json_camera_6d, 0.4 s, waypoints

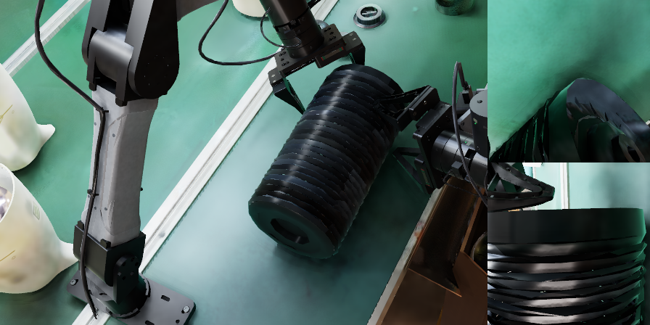R 210 -47 774, -56 -33 76, 44 66 61, 98. L 135 -107 853, 48 72 49, 87 -44 -22, 98. Camera 706, -22 -58 -78
{"right": {"position": [0.210, -0.047, 0.774], "rotation": [0.700, -0.679, 0.222, 0.441, 0.655, 0.614], "gripper": 0.098}, "left": {"position": [0.135, -0.107, 0.853], "rotation": [-0.057, -0.538, 0.841, 0.873, -0.436, -0.220], "gripper": 0.098}}

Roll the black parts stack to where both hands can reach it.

{"right": {"position": [0.209, -0.041, 0.765], "rotation": [0.680, -0.692, 0.243, 0.439, 0.649, 0.621], "gripper": 0.098}, "left": {"position": [0.127, -0.112, 0.850], "rotation": [-0.073, -0.535, 0.842, 0.870, -0.447, -0.209], "gripper": 0.098}}
